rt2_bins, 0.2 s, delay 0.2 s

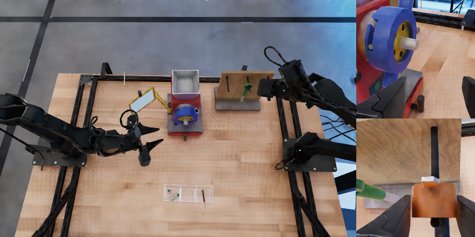R 204 -320 205, 57 22 -79, 2 -97 -26, 29. L 19 98 180, 37 -89 -26, -92 -38 0, 39. Camera -308 19 1022, 43 1 -91, 2 -100 0

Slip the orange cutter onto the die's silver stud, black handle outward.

0 107 141 125 125 132 126 255 128 128 128 128 128 128 127
